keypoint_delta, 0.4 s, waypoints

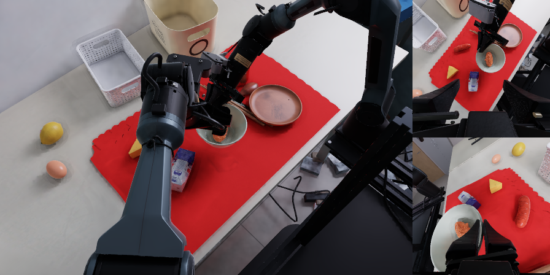R 2 686 508, -55 61 -57, -43 37 82, 7. L -29 555 382, 11 91 39, 97 -1 -25, 98. Camera 785, 0 85 52, 100 0 0

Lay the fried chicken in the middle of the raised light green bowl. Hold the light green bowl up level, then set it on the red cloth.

R504546495500504504506498492 L500500500504500499495500501
